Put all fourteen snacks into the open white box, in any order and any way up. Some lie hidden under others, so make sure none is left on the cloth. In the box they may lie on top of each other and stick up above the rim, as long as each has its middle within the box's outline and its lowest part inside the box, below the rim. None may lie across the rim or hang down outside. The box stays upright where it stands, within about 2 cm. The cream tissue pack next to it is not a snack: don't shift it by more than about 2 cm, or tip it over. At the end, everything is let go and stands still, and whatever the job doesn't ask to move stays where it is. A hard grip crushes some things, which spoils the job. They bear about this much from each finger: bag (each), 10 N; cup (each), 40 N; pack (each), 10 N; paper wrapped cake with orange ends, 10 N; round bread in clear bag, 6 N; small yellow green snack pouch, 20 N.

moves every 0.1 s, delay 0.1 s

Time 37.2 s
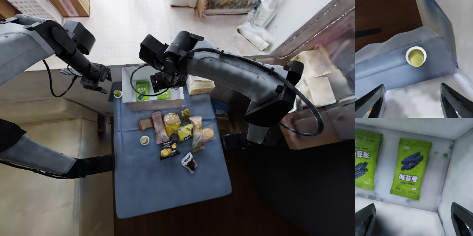C578 R496612317485596524595507530094 L423618316500600498519502598068

R506471497502498504500
R506472497502498504500
R505473497502499504500
R504475498502499504500
R503476499502500505500
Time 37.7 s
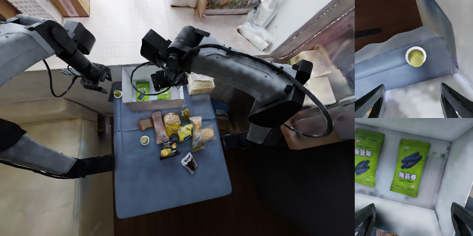C578 R498609316485596524594507532094 L423618316500600498519502598068

R502477499502500505500
R503477498502500505500
R502477498503500504500
R502480499502500504500
R501488500
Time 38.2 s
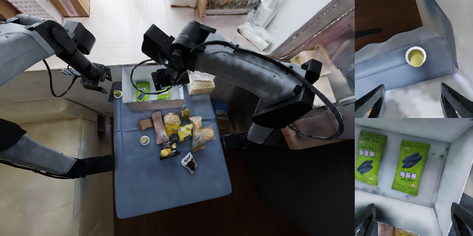C578 R498605316482595525594509533094 L423618316500600498519502598068

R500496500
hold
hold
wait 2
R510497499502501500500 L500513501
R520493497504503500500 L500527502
